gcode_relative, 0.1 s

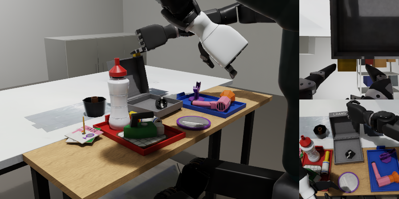R 648 -11 201, 89 9 -44, -10 99 0, 46, tips 21 64 204, 17 127 203, 3 69 135, -20 76 137, -43 84 138. L 229 60 198, 24 -63 -74, -95 1 -32, 60, tips 4 74 186, 9 154 181, 20 97 133, 42 104 129, 65 111 125. Camera -164 746 349, 67 -68 -29, -72 -70 0

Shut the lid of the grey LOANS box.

T1 G91 G1 X0.0 Y0.0 Z0.0 A0.0 B0.0 C0.0 S52.5
T2 G91 G1 X0.0 Y0.0 Z0.0 A0.0 B0.0 C0.0 S62.2
